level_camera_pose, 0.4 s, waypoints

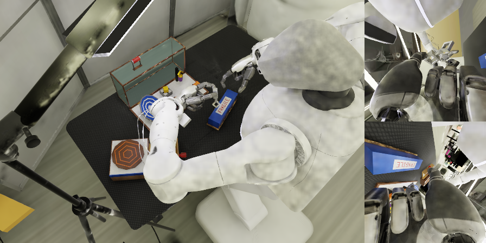R 233 898 719, -23 70 -67, 79 -27 -55, 65, tips -50 -60 202, -46 -135 202, -18 -77 99, 1 -78 93, 19 -85 82. L 128 793 611, 99 -8 -8, 11 46 88, 30, tips -47 78 196, -46 118 198, -21 74 101, -1 77 95, 18 83 84. Camera 1043, 0 86 52, 100 0 0
R558725430477570433579473445065t500500500i500500500m500500500r500500500l500500500 L532698403599492492511546588030t500500500i500500500m500500500r500500500l500500500

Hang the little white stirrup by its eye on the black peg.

R556727421479551417573452452068 L532698403599492492511546588000
